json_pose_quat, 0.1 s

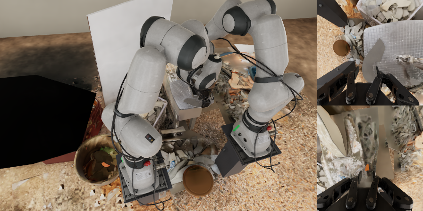R 554 -224 -41, -3 1 -100, -20 -98 -1, 40. L 254 -155 25, 0 -1 -100, 99 -14 0, 61. Camera -361 316 990, 56 -18 -81, -29 -96 1
{"right": {"position": [0.554, -0.224, -0.041], "rotation": [0.004, -0.995, 0.102, 0.016], "gripper": 0.040}, "left": {"position": [0.254, -0.155, 0.025], "rotation": [0.002, 0.755, 0.656, -0.002], "gripper": 0.061}}

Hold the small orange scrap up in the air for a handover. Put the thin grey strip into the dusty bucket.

{"right": {"position": [0.556, -0.230, -0.056], "rotation": [0.001, -0.994, 0.112, 0.003]}, "left": {"position": [0.255, -0.157, 0.010], "gripper": 0.060}}
